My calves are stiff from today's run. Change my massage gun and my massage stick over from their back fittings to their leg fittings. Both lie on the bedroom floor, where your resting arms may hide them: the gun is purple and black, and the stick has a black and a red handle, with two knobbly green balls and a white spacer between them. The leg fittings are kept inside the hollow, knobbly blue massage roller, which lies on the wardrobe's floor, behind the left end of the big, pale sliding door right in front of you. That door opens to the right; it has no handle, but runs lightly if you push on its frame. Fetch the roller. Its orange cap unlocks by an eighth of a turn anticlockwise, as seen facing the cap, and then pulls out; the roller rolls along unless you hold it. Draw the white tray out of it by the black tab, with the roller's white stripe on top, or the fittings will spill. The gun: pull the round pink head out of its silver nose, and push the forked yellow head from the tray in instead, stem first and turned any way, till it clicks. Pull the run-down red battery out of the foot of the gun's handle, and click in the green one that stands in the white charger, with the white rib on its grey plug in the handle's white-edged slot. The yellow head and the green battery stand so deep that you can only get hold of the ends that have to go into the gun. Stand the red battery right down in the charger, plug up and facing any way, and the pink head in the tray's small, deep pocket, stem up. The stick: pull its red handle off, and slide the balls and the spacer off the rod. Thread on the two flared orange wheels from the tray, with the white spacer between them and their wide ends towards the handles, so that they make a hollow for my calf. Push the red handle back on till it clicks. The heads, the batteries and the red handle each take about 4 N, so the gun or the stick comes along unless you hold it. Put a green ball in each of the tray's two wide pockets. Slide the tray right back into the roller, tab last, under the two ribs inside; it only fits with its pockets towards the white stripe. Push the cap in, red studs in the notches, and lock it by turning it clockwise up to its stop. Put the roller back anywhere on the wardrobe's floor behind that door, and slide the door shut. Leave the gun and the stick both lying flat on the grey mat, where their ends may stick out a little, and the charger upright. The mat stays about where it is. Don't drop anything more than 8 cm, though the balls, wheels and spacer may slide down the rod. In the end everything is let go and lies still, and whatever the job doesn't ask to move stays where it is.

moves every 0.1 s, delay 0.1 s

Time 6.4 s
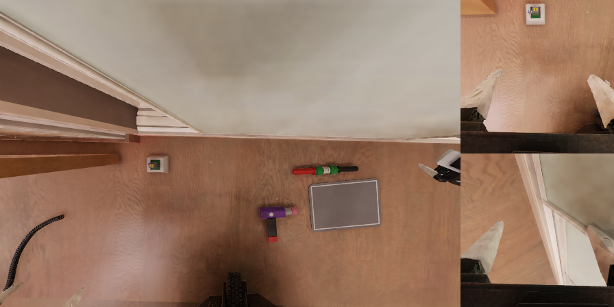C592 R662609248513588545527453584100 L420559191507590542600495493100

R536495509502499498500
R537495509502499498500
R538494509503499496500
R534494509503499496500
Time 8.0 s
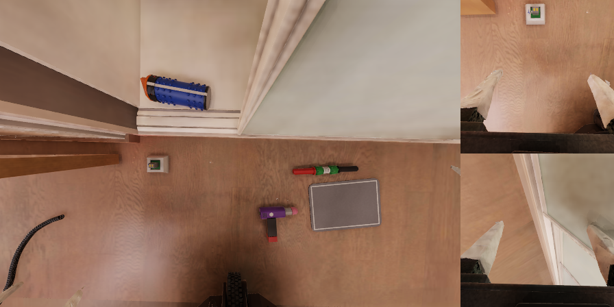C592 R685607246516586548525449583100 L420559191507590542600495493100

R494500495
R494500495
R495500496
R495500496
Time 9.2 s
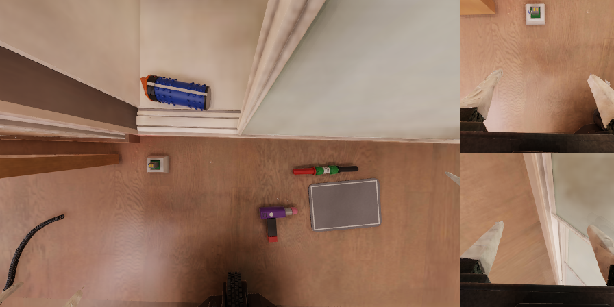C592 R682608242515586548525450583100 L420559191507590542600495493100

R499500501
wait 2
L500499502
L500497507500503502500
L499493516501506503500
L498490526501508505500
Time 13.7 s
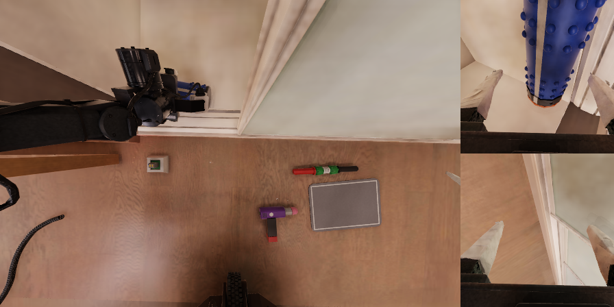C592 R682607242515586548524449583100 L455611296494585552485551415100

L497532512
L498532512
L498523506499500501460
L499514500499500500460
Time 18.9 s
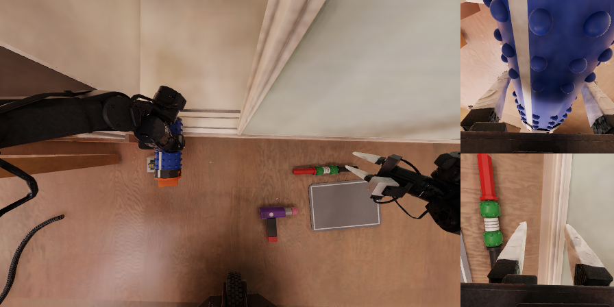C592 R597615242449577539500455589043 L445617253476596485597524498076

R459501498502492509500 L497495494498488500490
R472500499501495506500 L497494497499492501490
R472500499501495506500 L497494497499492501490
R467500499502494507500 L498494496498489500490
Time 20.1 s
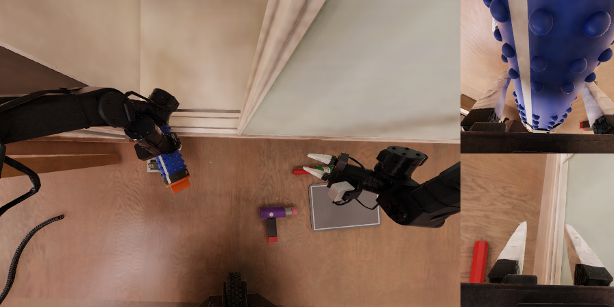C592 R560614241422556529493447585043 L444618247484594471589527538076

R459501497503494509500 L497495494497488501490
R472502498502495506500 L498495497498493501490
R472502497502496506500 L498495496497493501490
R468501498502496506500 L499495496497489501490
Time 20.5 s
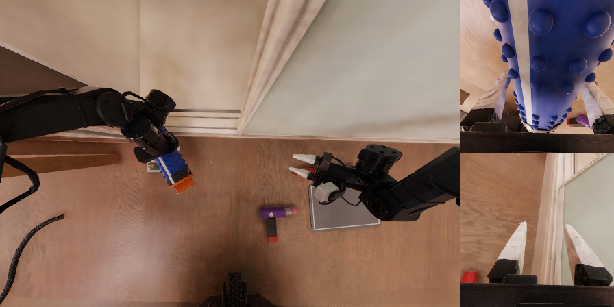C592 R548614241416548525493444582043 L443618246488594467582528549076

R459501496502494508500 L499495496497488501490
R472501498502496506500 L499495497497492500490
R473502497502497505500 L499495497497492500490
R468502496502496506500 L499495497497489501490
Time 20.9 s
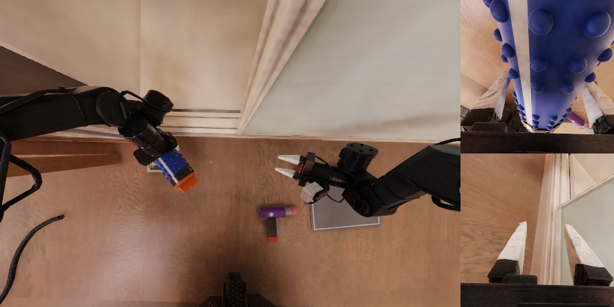C592 R536614240411540521493441580043 L443619244492592463574530560076

R459501496503495508500 L498495496497488501490
R471501497502497505500 L499495497497492501490
R472502495501498504500 L499495497497492501490
R468501495502497505500 L500495496496490500490
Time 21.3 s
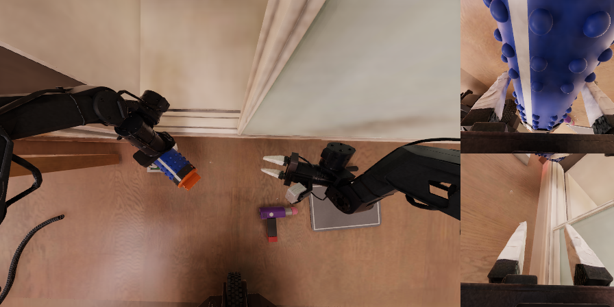C592 R524613240407532519494437578043 L443619243497591460564533569076

R460500495503496507500 L499496496496488500490
R471501495502497504500 L499495497497492501490
R472502495502498504500 L499495497497492501490
R467501495502498504500 L500495497496490501490
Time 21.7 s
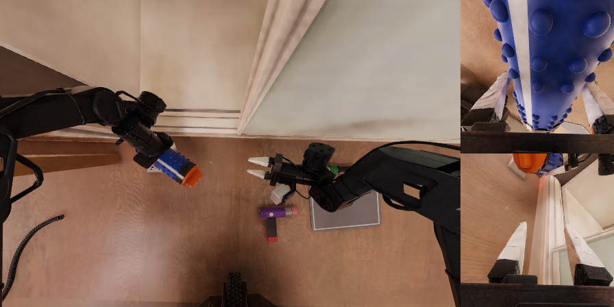C592 R513613238405525516496435576043 L443620242501590457555535576076

R460500493502498505500 L499495497496488501490
R471499494501498504500 L500495497497492500490
R472501494502498503500 L500495497496492500490
R471502496502499503500 L501495497495489500490
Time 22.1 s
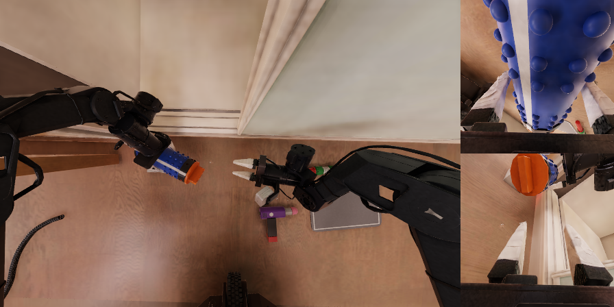C592 R500612237403519515498432573043 L443621242507589455543538582076

R468500495502499504500 L500495496495489501490
R474501494501499503500 L499495498497492501490
R480502496 L500495498497494500490
R484502497 L501494498497494499490
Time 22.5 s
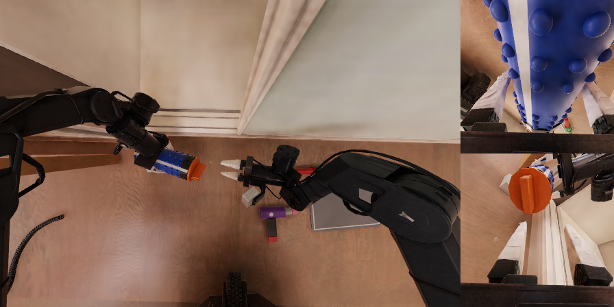C592 R490612236402515515500430572043 L442621241513587453531541586076

R486502498 L501494497496494500490
R488502498501499501500 L500494498497495500490
R490502498 L501494498497496500490
R491502498 L501494498497496500490
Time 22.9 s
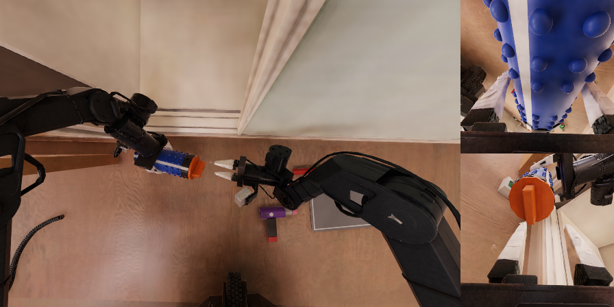C592 R486612236402514514500430571043 L442622241516586452524544587076

R492502497 L502494498498497500490
R492501498 L501493498498497500490
R493501498 L501493499498497499490
R494501498 L501492499497498499490
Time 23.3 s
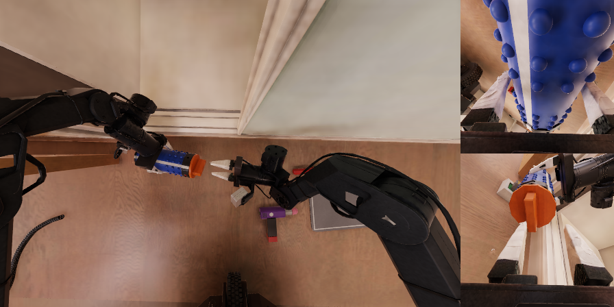C592 R483612236402514514500430571043 L442622241518586452520544587076

R496502498 L501492499
R498502498 L502493498
R499502498 L502493498
R499501498 L502493499
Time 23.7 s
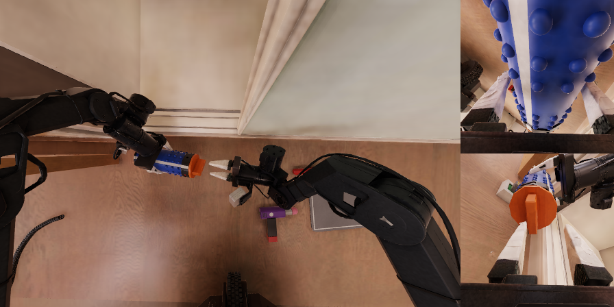C592 R482612236402514514500430571043 L442622240518585451520546587076

R499501498 L502493499
L502495501
L502497501
hold
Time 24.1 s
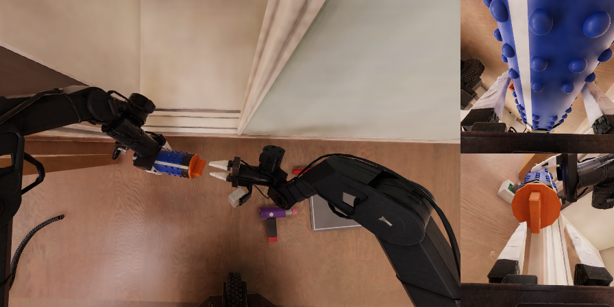C592 R482612236402514514500430571043 L442621240519585450520546586076

hold
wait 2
R494504500501501501500
R489509499503501502500
R483511498503501502500
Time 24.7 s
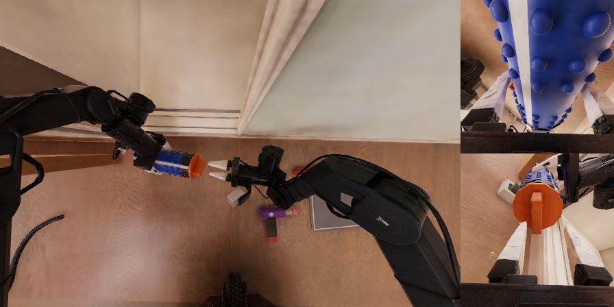C592 R481613236402514514500430571043 L443620240519585450520546586076

R481511498502501502500
R476507501
R473506502
R482502502500500501460
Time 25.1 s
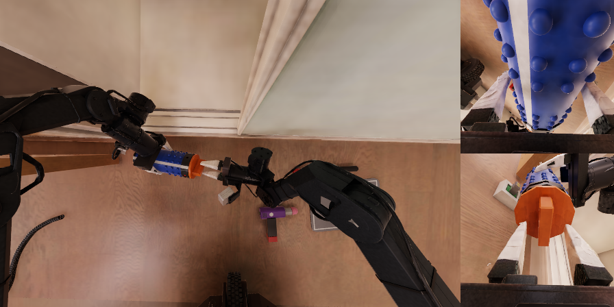C592 R473617236402511516503427569043 L443620240519585450520546586076

R493501501501500501460
R500501500500500500471
R501501501500501500486
R502501501500501500486
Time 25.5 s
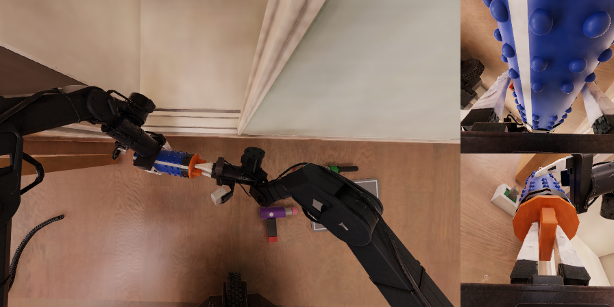C592 R469616236402510516504427569015 L443620240519585450520546586076

R501501501500500500486
R501501501
R502501501
R501501501508500499490
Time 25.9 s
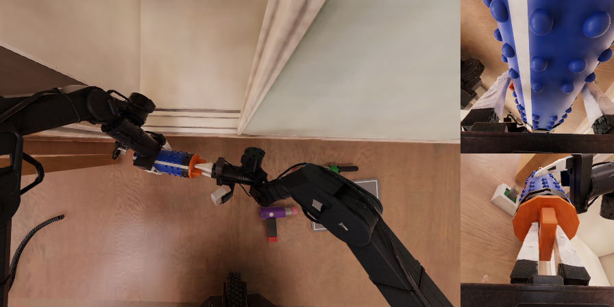C592 R469617236402510516504427568015 L443620240519585450520546586076

R501501501516499497490
R501501500518498496490
R501501500518498496490
R501500501519498497490
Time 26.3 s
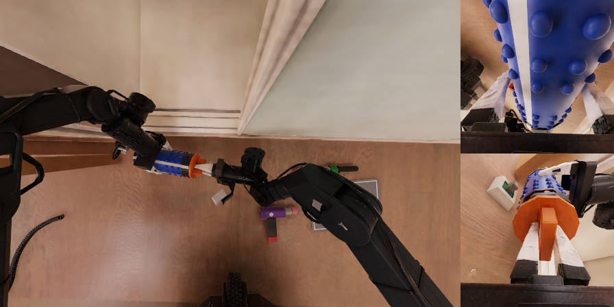C592 R469617236402510516501417556015 L443620240519585451519546587076

R501500501518498497490
R500500501518498497490
R500500501519498497490
R500500501519498497490
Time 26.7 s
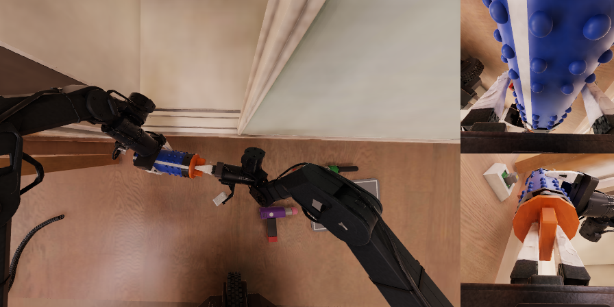C592 R469617236402510516495404528015 L443620240519585450519546587076

R500500501518498497490
R500499501519498497490
R500499502518498497490
R507498500509499499490
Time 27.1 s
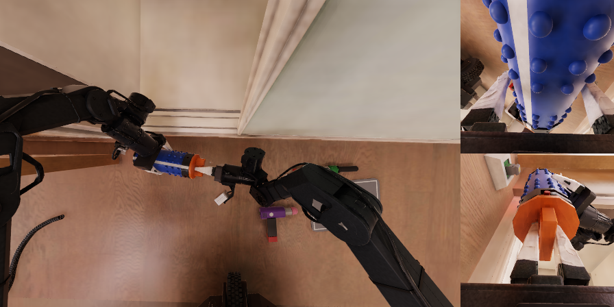C592 R469617236402510515490401501015 L443620240519585450519547586076

R514497499500500500490
R519498497
R518498499 L499500502
R515498499
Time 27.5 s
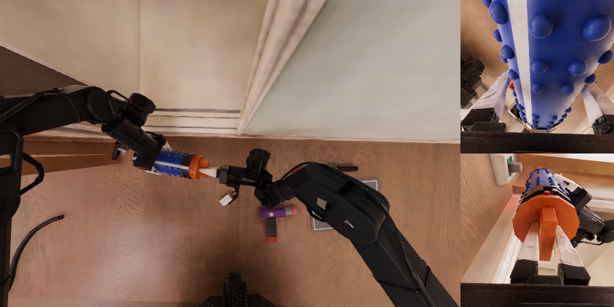C592 R474617235402511515488401498015 L443620240519584450519547586076

R510495500
R507493501
R506494501
R505494501
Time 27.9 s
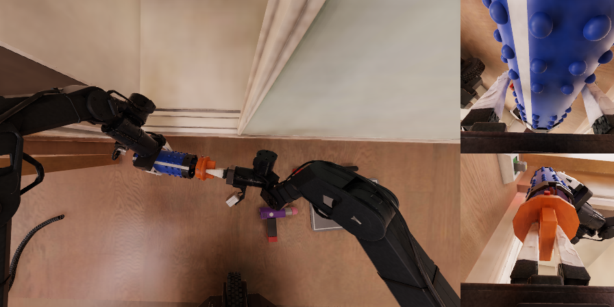C592 R478618234402512516487401498015 L443620240519584450519547586076

R505494501
R505494501
R504494501
R502495501
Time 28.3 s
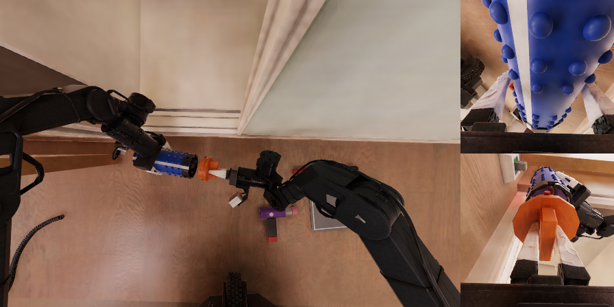C592 R481618233402512516487401498015 L443620240519584450519547586076

R500495502
R499495502
R498495502
R498495502
R498495502
R498496501
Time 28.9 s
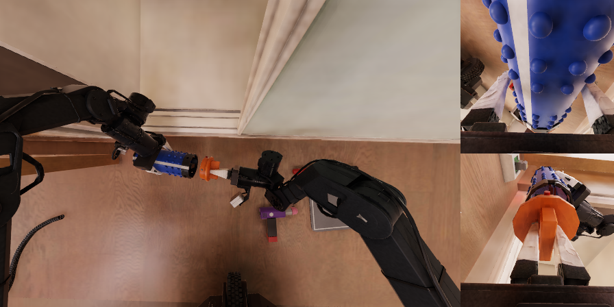C592 R482617234402512516487401498015 L443620240519584450519547586076

R498497500
R499498500
hold
hold
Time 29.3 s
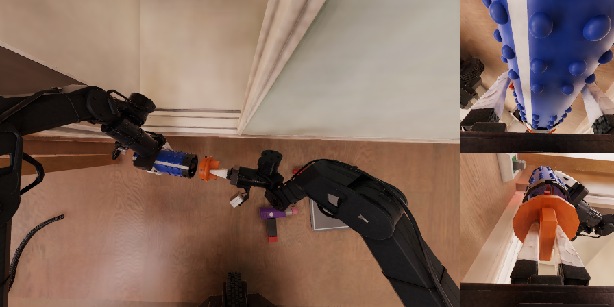C592 R481617234402511516488401498015 L443620240519584450519547586076

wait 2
R509503498496503494490
R518506496492506488490
R524506495490506484490
R527505496490506484490
R529504496490507484490
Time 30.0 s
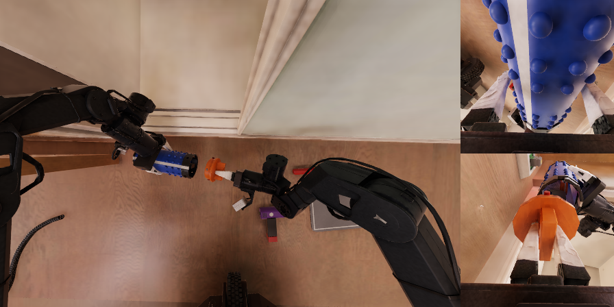C592 R487619232406529520473404509015 L443620240519584450519547586076

R531504495490507484490
R534505492490506484490
R536505492490507484490
R538506490490507484490
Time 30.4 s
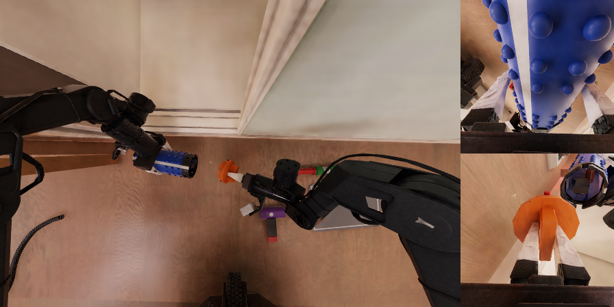C592 R499621230417551523454415526015 L443620240519584450519547586076

R538506489491506484490
R525503493494504490490
R525504492494504491490
R532506489492505488490
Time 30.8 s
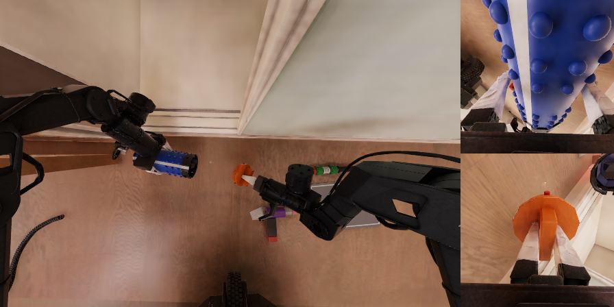C592 R510623227429566523443426537015 L443620240519584450519547586076

R529506490494504489490
R530505490494505489490
R533507487493506488490
R530506488493504489490
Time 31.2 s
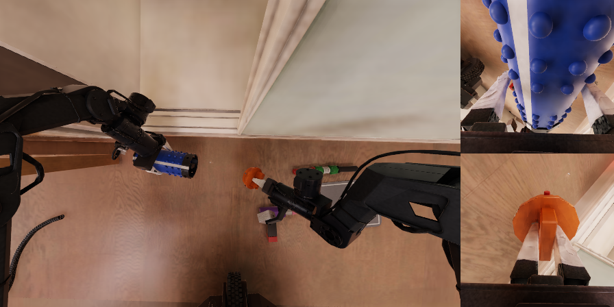C592 R522625223442578521436440548015 L443620240519584450519547586076

R532507489494504489490
R535506487493506488490
R532506486493505489490
R533506486494505489490
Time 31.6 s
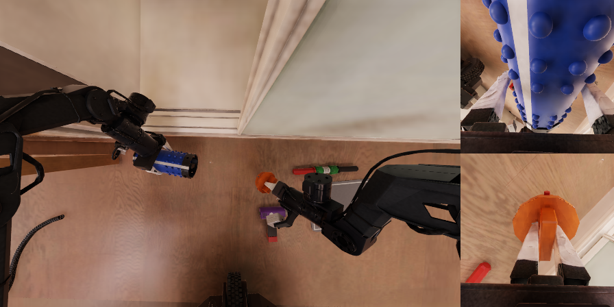C592 R534628218455588517432454558015 L443620240519584450519547586076

R536507486493505488490
R535507485493505488490
R534506485494505488490
R536506484493505487490
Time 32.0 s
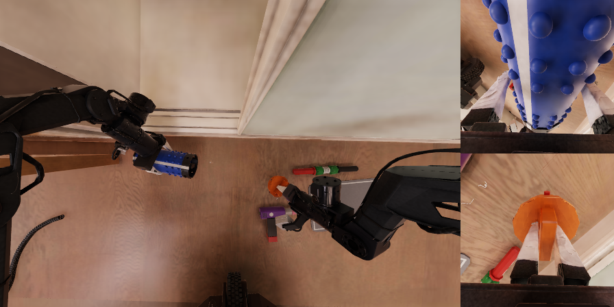C592 R546630214469594513431469565015 L443620240519584450519547586076

R534506483493505488490
R535507484493505488490
R536508482493505487490
R533508484494504489490
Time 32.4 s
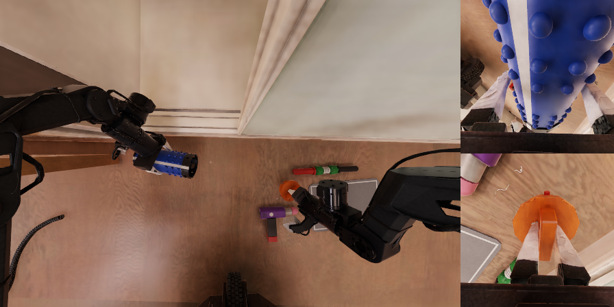C592 R558632209485599508433484572015 L443620240519584450519547586076

R528514485494503491490
R527522484494503490490
R520529487496503492490
R511532491497501496490
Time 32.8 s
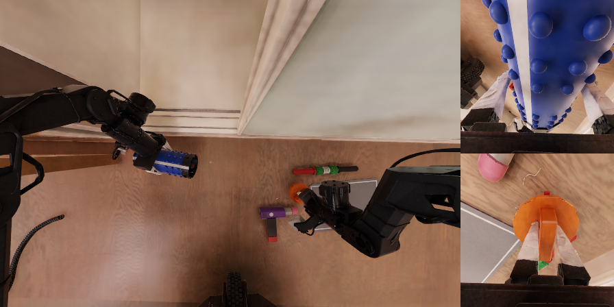C592 R567637206497600503435496576015 L443620240519584450519547586076

R505522493498500498528
R504510494498500499528
R504503495498500499523
R504501496499500499505
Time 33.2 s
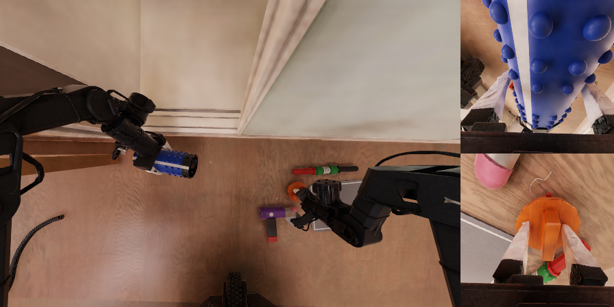C592 R569644204498600502436498577039 L443620240519584450519547586076

R504501496
R503501497
R503501498
hold
hold
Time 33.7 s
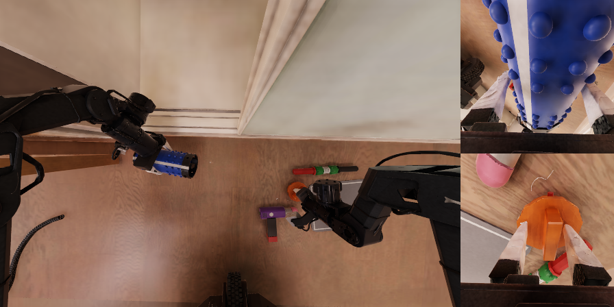C592 R569644204499600501436498577042 L443620240519584450519547586076

R496486499499501501500
R491471500498501503500
R491475502499501503500
R481480507499502507495
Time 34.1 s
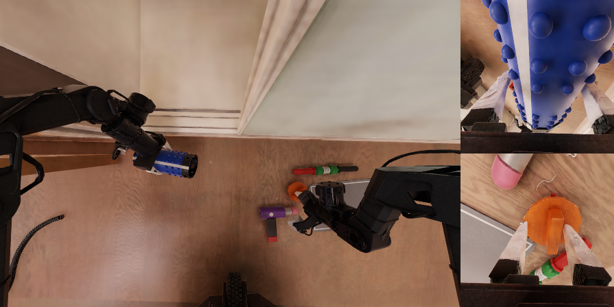C592 R569640202498600498436500577042 L443620240519584450519547586076

R471483505497504511495
R462488505496505514500
R460493510497506515500
R467498508498505512500
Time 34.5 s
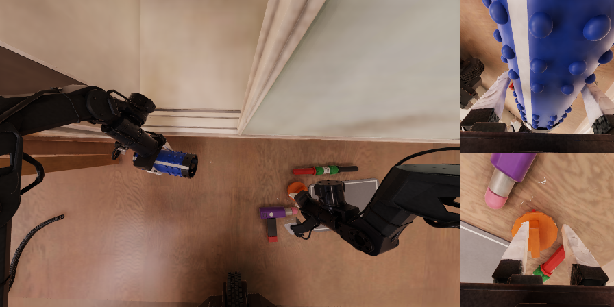C592 R558634203483598494442495581038 L443620240519584450519547586076

R467499507497505511500
R463500506496506513500
R467501506497505512500
R467502505497505512500
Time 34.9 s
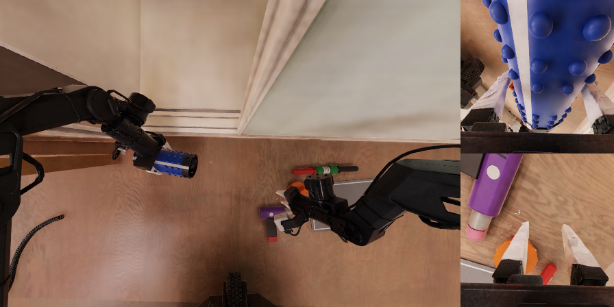C592 R545633206466594492450490586038 L443620240519584450519547586076

R464503502495505513500
R467503502495504511500
R468504502495505511500
R464504503495506513500
